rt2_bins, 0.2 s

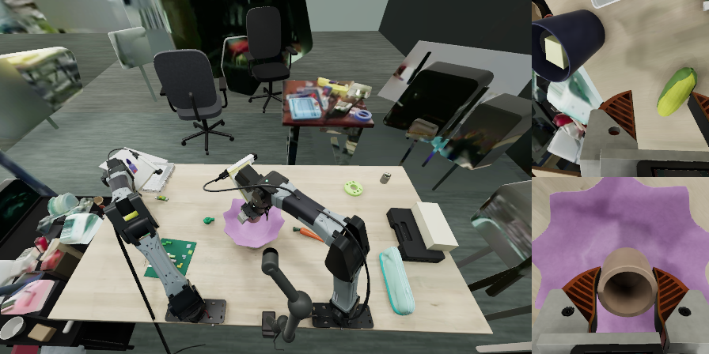R 293 59 182, 25 23 -94, 71 -71 1, 59. L 400 632 74, 11 39 -91, -45 -80 -40, 65. Camera -130 -7 877, 66 3 -75, 3 -100 -1

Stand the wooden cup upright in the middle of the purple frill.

0 126 128 123 126 129 130 129 128 128 128 128 128 128 104
